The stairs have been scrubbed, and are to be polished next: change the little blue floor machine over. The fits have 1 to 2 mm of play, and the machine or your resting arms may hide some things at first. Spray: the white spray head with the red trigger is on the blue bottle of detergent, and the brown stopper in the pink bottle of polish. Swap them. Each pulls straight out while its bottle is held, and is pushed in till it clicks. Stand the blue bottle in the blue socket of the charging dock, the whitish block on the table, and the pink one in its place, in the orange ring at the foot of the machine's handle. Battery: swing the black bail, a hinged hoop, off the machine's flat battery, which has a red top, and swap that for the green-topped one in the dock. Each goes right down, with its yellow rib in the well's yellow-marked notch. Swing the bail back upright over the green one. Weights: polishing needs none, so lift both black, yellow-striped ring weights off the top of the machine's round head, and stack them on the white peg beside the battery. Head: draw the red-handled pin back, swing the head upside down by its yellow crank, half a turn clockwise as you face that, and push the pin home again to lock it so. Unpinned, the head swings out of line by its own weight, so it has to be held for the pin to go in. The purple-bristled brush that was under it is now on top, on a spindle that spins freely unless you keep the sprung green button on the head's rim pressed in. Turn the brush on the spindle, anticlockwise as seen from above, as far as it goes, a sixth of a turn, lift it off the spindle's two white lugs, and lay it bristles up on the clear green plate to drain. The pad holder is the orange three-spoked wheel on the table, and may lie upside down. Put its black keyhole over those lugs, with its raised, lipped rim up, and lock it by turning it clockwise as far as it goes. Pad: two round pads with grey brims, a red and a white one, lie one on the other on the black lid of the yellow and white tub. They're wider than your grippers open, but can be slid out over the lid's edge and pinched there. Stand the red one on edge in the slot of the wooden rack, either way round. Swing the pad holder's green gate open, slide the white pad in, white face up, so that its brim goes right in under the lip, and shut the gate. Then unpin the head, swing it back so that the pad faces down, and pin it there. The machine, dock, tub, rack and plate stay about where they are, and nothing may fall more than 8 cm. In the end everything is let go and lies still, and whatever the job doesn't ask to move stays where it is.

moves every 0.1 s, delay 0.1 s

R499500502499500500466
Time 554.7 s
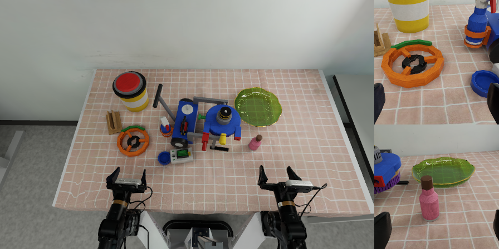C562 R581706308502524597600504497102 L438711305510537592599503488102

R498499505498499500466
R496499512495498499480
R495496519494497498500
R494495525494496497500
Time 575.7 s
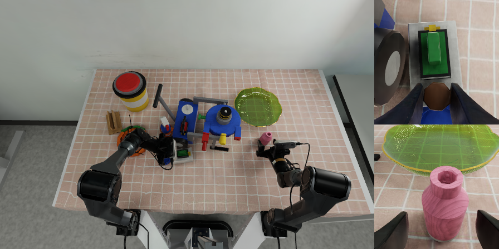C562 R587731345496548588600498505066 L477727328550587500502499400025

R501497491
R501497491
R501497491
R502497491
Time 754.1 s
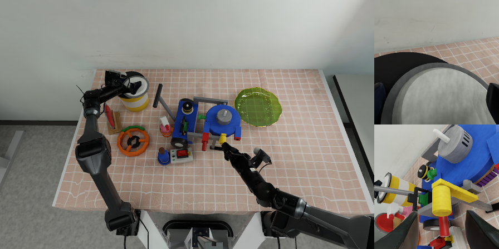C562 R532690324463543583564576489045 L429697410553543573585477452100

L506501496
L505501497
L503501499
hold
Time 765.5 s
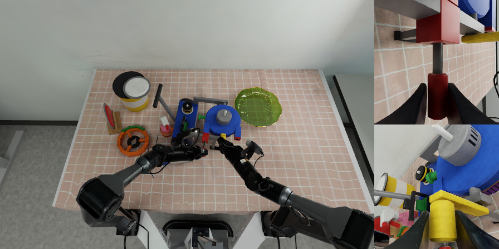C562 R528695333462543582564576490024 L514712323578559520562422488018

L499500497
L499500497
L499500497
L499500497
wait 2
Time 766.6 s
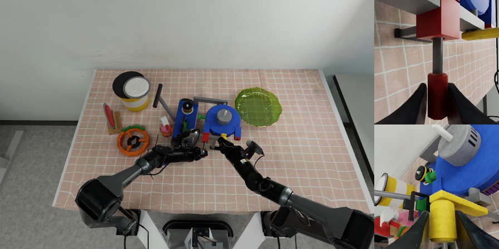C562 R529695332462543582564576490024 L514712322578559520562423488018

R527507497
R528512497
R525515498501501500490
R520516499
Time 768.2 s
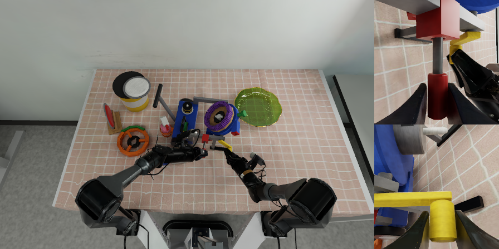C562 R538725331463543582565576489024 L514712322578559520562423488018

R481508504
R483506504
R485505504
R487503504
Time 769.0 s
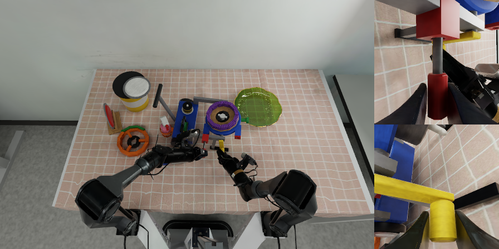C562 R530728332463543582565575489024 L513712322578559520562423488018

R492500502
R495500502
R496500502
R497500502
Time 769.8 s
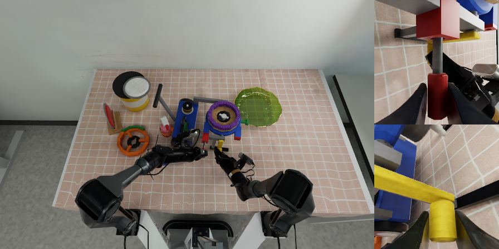C562 R528728333463543582565576489024 L513712322578559520562423488018

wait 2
L500500502
L500500503
L501500507
L502500510
L502499514
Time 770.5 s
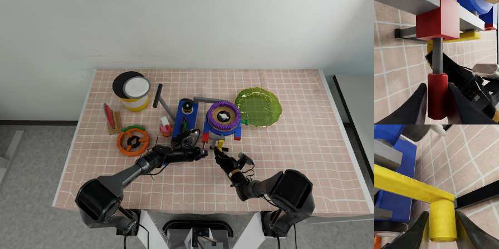C562 R527728333463543582565575489024 L513712322578560520562423487018

L503499515
L502499512
L502499512
L502500512
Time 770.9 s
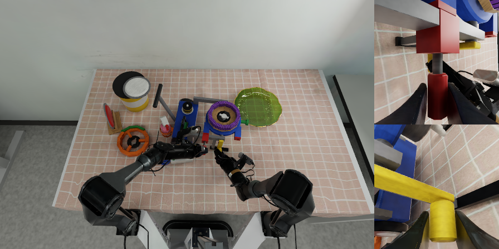C562 R527728333463543582565575489024 L514712325577560520563423487018

L502499513
L502499510
L502500509
L502500510
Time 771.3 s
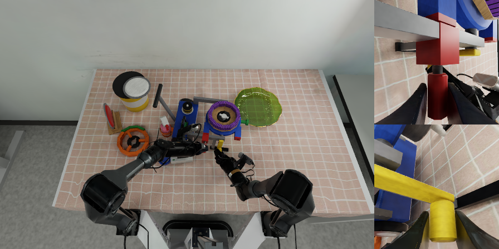C562 R527728333463543582565575489024 L514712327578560520563423487018

L501500508
L501500506
L501500505
L501500505
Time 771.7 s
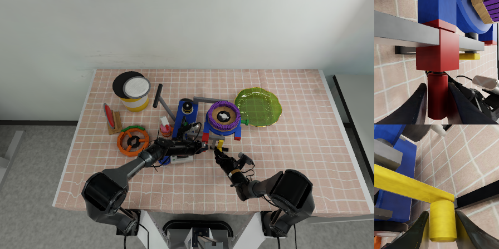C562 R527728333463543582565575489024 L515712328578560520563423487018

L501500505
L501500504
L500500503
hold
hold
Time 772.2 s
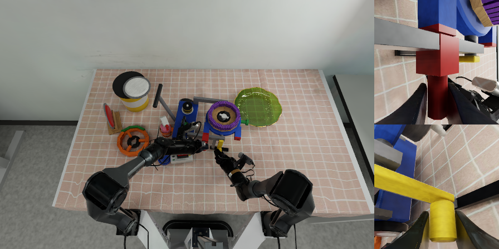C562 R527728333463543582565575489024 L515712329578559520562423488018

hold
hold
R500500500500500500522 L500500501500499500523
R500500500500500500522 L500500501500499500523
R500500500500500500518 L500500501500500500517
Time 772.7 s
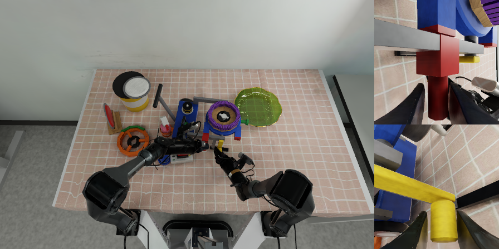C562 R527728333463543583565576489035 L515712330578559520562423488030

hold
L501500498
L501500497
L501500497
L501500498
L501500498
R502499496 L497497497
R504498492 L493494496
R509492482 L484486493
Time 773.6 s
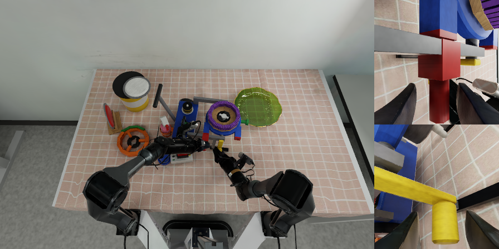C562 R528728333464542583564576489045 L514712330578559521562423488039

R513488473 L477479491
R516480469502500498500 L478471493505504501500
R519476469503500497500 L483466495508508501500
R522475470503501497500 L489461500513512503500
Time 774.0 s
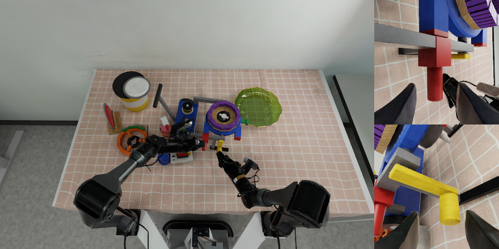C562 R531721325463539584563577492045 L508705329578559520562423486039

R524477471 L493456504516514503500
R521482477500499498461 L497458511518515505495
R518487482500498499461 L500463515519515506495
R510484493503497501476 L505472524520515507500
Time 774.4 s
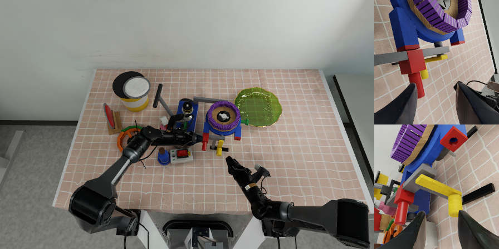C562 R538710317464535586562578494021 L506692332580558518560429464036

R504479501507497502495 L509482531519514508500
R499473511511497501500 L513491536518513509500
R495468517514497501500 L514496538517512509500
R492473515512497501500 L511498528513510506500
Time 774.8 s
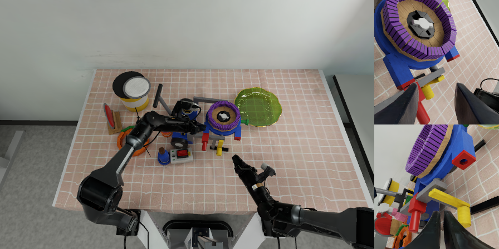C562 R541703319464527589560580501003 L510685342578560518558443441035

R490471516513496501500 L513500528514510506500
R492469519514496500500 L516500531516512507500
R493476515511497499500 L513500524513509506500
R493477515511496498500 L514502526514510506500
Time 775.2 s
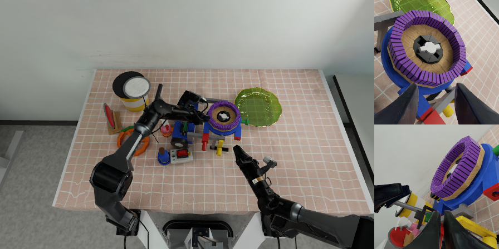C562 R541692325462511592558580514003 L514685353576562519553456428035

R494477517512496496500 L516504529515511507500
R495483513509497497500 L513503523512509505500
R495484513509496495500 L514506524513509506500
R498482516510495494500 L516507528516511507500
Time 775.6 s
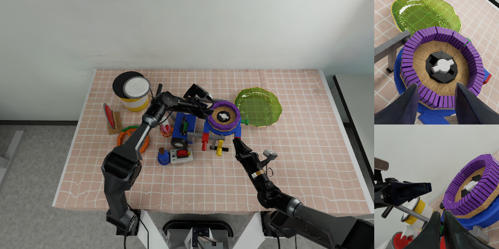C562 R540685331460502592561575525003 L518687363574564520547471417035

R501482519511495492500 L518509533519512509500
R500486519510494491500 L518512533520513510500
R502493518508493489500 L515512526516511508500
R505496517506493488500 L512510520513509507500
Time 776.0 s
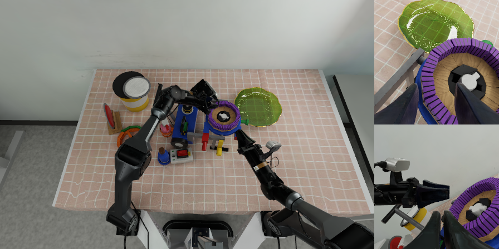C562 R542680337457496590566567534003 L523691374572566522538490408035

R508501515504493487500 L507505511508505504500
R511505514502494486500 L504501504505503502500
R516512513499495485500 L503498500503502501500
R519517512497495485500 L503497499
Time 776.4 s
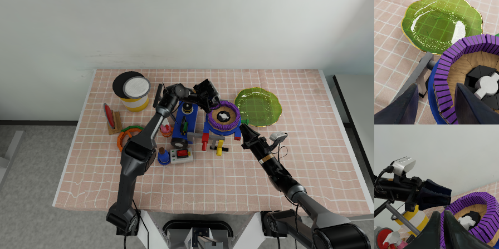C562 R547680342452498588573555541003 L525694378570567523533498406035

R524523510494495485500 L503497499
R528527507492496485500 L503498499
R530529503490496486500 L503498499
R531530501489497487500 L501498500
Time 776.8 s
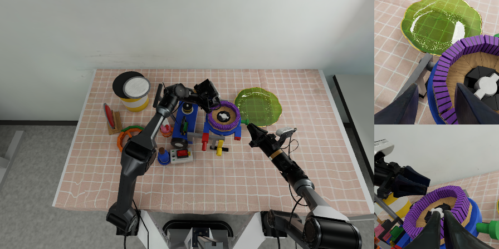C562 R557688345450512586580544540003 L525694377570567523532499405035

R525524500491498490500
R523525505491498492500
R524527511492499492500
R519522511494499494500
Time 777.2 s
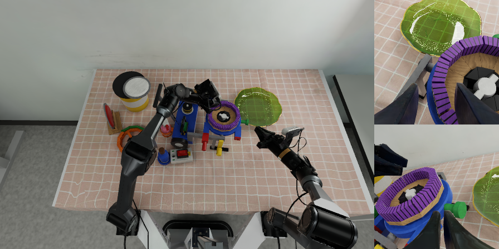C562 R566696346451526583584538537003 L526693377570567523532500405035

R512520517496499496500
R507518522498499497500
R505518524499499497500
R503515522
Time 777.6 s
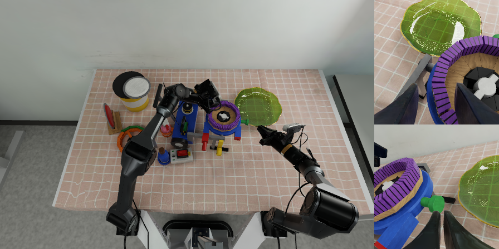C562 R571703351451532581585537536003 L526693377570567523532500405035

R502512517
R501511514499501498500
R500509512
R500509511
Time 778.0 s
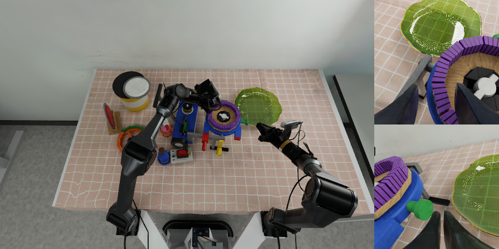C562 R571707356452533581586536536003 L526693377570567523532500405035

R501510510
R501510509
R501509509499500498500
R500508508
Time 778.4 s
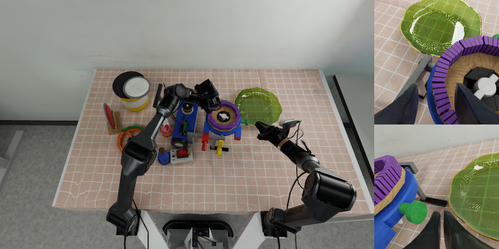C562 R571709358452533581586536536003 L526693377570567523532500405035

R500506506
R500505504
R501504503
R501504502
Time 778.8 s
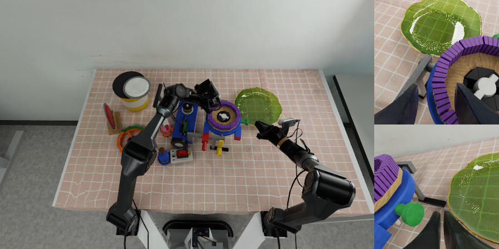C562 R571710360452534581586536536003 L526693377570567523532500405035

R501503502
hold
hold
hold
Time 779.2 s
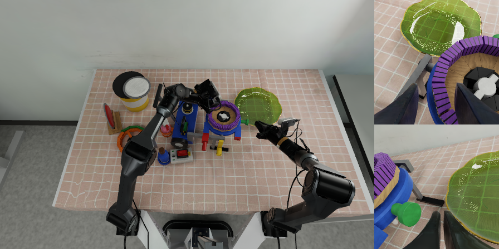C562 R572710360452535581586535536003 L526693377570567523532500405035

hold
R497500500 L504502501
R495500500 L506505502500500499500
R488499500 L514512504499501498500
R483499500 L522519505498503498500
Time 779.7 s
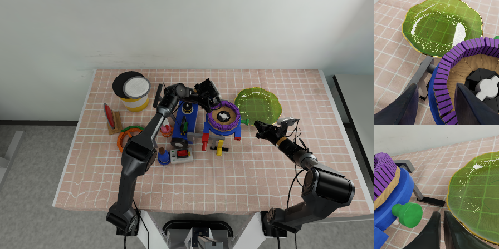C562 R570711361452535581586535536003 L526694379570567524532501405035

R481499500 L524519503498503498500
R481499499500500499500 L522517500497503498500
R484499499 L514509497497502498500
R486498498 L508504497498501498500
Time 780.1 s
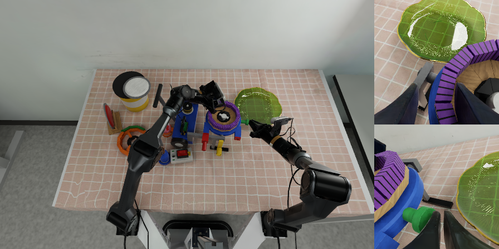C562 R564711362452535580587535536003 L532699381572566523530501404035

R490498498 L505502496
R489497497 L504501496
R491497496 L504502496
R492497496 L504502496
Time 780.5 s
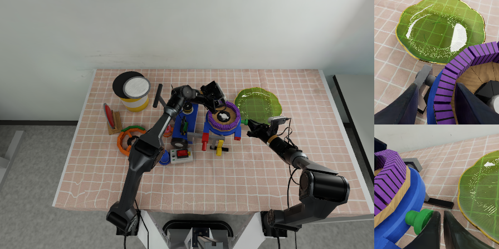C562 R563711362454537581588534534003 L533700381572566522529500404035

R492496495 L503502497498501500465
R492496495 L502502497498501500465
R492496495501497501500 L500501501499500500481
R492496495501497501500 L500501502499499500482
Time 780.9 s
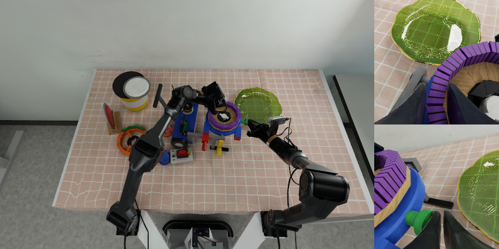C562 R563711362455537581588534533003 L534699379573566520527499404020

R493496496 L499501502499499500482
R494497497 L499501502
R495497498 L499501502
R496498498 L498501502499496500490
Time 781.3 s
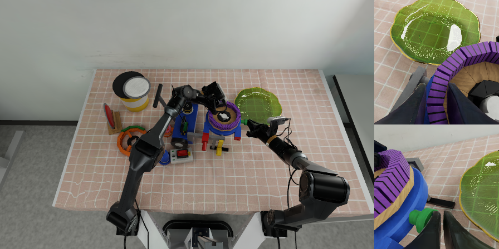C562 R562711362454537581588534534003 L534699379573566520527499404019

R497498499 L498501502499494499490
R498499499 L494501501499488499490
L491501501499483499490
L489501500499480499490
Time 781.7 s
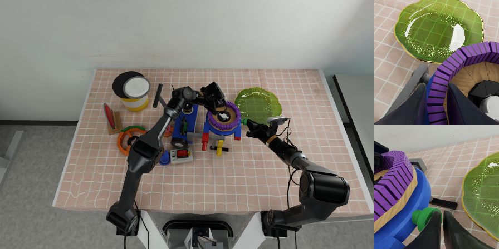C562 R562710362453536581587535535003 L533700379571566524534498406019

L489501499499478499490
L489501498499478499490
L488501498499477499490
L489502498499478499490
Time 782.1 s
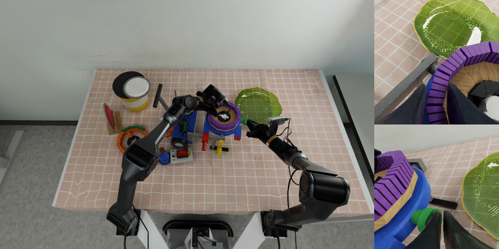C562 R562710362453536581587535535002 L529700378564566539554498416019

L489502497499479499490
L491502497499481499490
L491502497499483499490
L492502497500485499490
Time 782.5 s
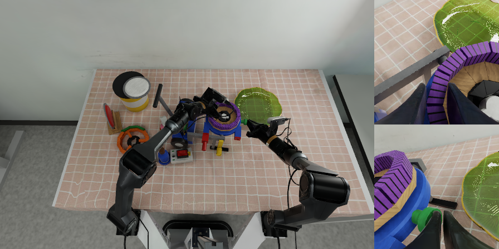C562 R562711362453536581587535535002 L526699376553567552571498430019

L493502497500485498490
L494502497500486499490
L494503496499486499490
L494503496500486499490
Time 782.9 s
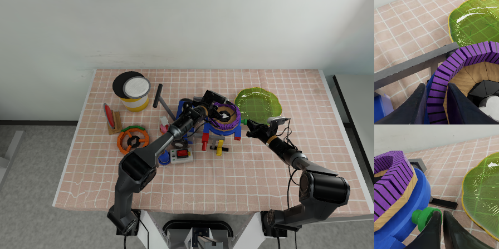C562 R562710362453536581587535535002 L524700374544567560582498443019

L494502496500486499490
L493502496500485499490
L493503495499484499490
L493503494499482499490
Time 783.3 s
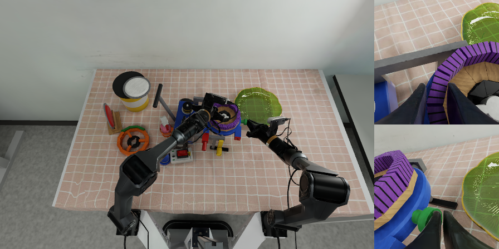C562 R562710362453536581587535535002 L523700372534567566590497457019

L493503493499481499490
L494502495499486500490
L495502496500486500490
L495502496500486501490
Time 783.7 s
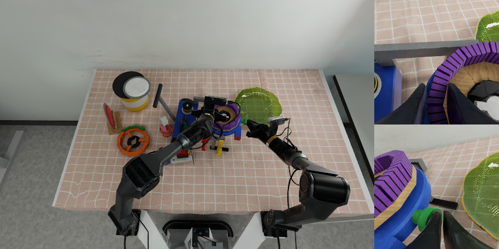C562 R562710362453535581587535535002 L521700370522567571597495475019

L495502496500487502490
L496501497501489502490
L496501497501490502490
L496501499501493502490
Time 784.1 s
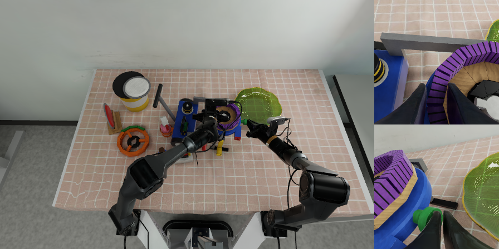C562 R562710362453535581587535535002 L521700367512568573599495489019

L497501501501496502490
L497501502
L497501503
L497501503
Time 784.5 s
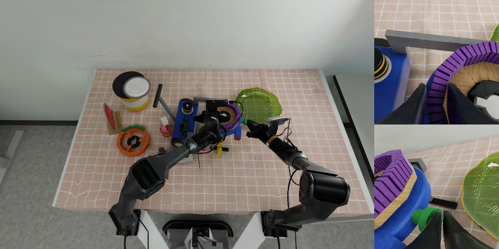C562 R562710362453536581587535535002 L521700367509568573600496492019

L497501503
L498501502
L499501502
L498501502
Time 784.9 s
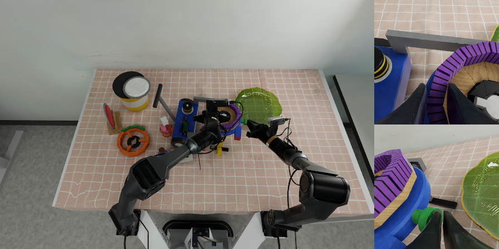C562 R562711361453536581587535535002 L521700367508567574600496493019

L499501502
L499501502
L498501502
L499501502
L499501502
L498501502
L498501502
L499499502501502501490
L500498501503503503490
L500497501504504504490
L501495500505505505490
